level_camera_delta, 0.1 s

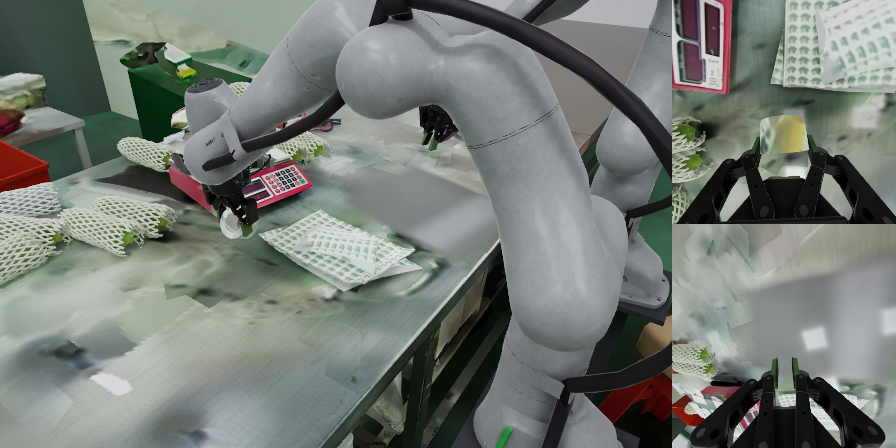R 265 551 1300, -17 97 16, 56 22 -80, 25. L -225 606 954, 4 98 18, 80 8 -59, 73. Camera 719, 0 53 85, 100 0 0

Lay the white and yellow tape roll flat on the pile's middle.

R500503509501501498499 L556489500478530515471
